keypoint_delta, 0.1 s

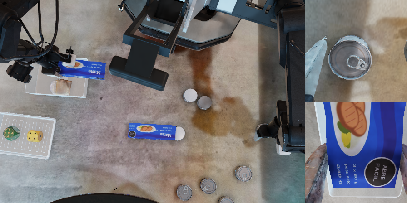R -366 974 308, 19 98 -1, -6 0 -100, 68. L 477 1068 31, 3 94 -35, -99 -1 -12, 87. Camera 1144, 0 99 17, 100 0 0

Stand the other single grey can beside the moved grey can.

R470507505502499460506500541 L505503511499500497509500506
